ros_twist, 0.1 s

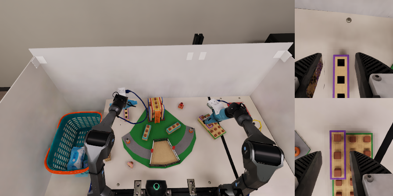R 401 -302 85, 36 19 -91, 47 -88 0, 42. L 521 221 80, 50 5 -87, 11 -99 0, 49. Camera -80 70 905, 63 0 -78, -2 -100 -1

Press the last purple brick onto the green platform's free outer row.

right_twist: {linear: {x: 0.000, y: 0.000, z: 0.000}, angular: {x: 0.00, y: 0.00, z: 0.00}}
right_gripper: {position: 0.044}
left_twist: {linear: {x: 0.000, y: 0.000, z: 0.000}, angular: {x: 0.00, y: 0.00, z: 0.00}}
left_gripper: {position: 0.050}
